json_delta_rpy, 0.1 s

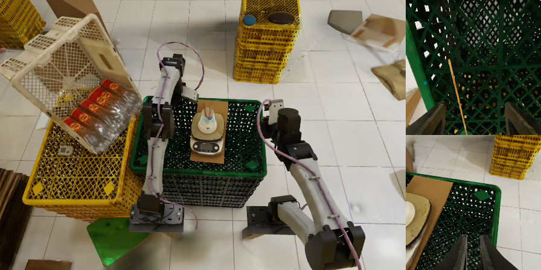R 314 -178 222, 82 14 -56, 17 -99 -1, 11. L 501 174 60, 2 1 -100, -99 11 -1, 51. Camera -142 39 958, 46 2 -89, 2 -100 -1

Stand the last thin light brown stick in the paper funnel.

{"right": {"grip": 0.13}, "left": {"grip": 0.58}}
